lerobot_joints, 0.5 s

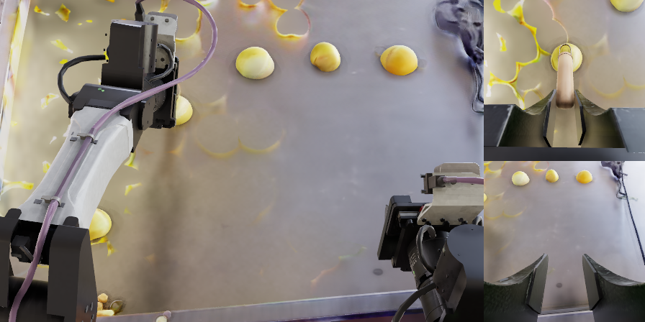R joints -5 80 32 35 -5 -1, 412 -228 149, 98 1 -22, 1 -100 0, 48. L joints -9 141 124 -24 0 0, 630 109 90, 75 -12 -65, -16 -99 0, 23. Camera -1 1 852, 57 -2 -82, -1 -100 2
{"right_j1.pos": -4.6, "right_j2.pos": 79.7, "right_j3.pos": 31.9, "right_j4.pos": 35.2, "right_j5.pos": -4.8, "right_j6.pos": -1.0, "right_grip.pos": 55, "left_j1.pos": -8.9, "left_j2.pos": 140.6, "left_j3.pos": 124.4, "left_j4.pos": -24.2, "left_j5.pos": 0.3, "left_j6.pos": 0.0, "left_grip.pos": 27}

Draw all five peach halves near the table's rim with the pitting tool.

{"right_j1.pos": -4.6, "right_j2.pos": 79.7, "right_j3.pos": 31.9, "right_j4.pos": 35.2, "right_j5.pos": -4.8, "right_j6.pos": -1.0, "right_grip.pos": 54, "left_j1.pos": -9.2, "left_j2.pos": 123.0, "left_j3.pos": 101.0, "left_j4.pos": -28.9, "left_j5.pos": -0.1, "left_j6.pos": 0.0, "left_grip.pos": 0}
